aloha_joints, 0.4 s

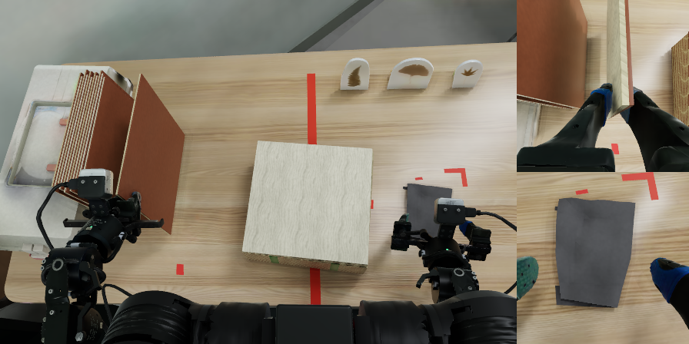R joints -22 21 -6 84 23 -9 -10, 250 -242 44, 74 -11 -67, -12 -99 3, 94. L joints 40 -39 -34 115 -55 -9 42, 251 302 211, 75 -9 -66, -4 -100 9, 5. Camera 1 5 928, 37 10 -92, 2 -99 -11
[0.701, -0.680, -0.593, 2.003, -0.956, -0.163, 0.731, 0.05, -0.390, 0.369, -0.112, 1.464, 0.409, -0.163, -0.182, 0.99]

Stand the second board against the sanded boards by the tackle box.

[0.687, -0.699, -0.599, 1.952, -0.973, -0.196, 0.714, 0.00, -0.390, 0.369, -0.112, 1.464, 0.409, -0.163, -0.182, 1.00]
